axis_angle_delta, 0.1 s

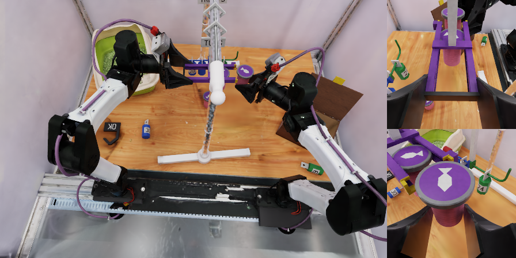R 316 -116 292, 63 78 -6, 78 -63 0, 39. L 310 63 332, 5 -100 0, -100 -5 0, 64. Camera -193 27 921, 46 2 -89, 6 -100 1

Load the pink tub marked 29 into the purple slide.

right position: 0.2 1.0 -0.2; rotation: -0.22 -0.03 -0.98 1.0; gripper: 2.4
left position: 0.0 0.0 0.0; gripper: 4.8
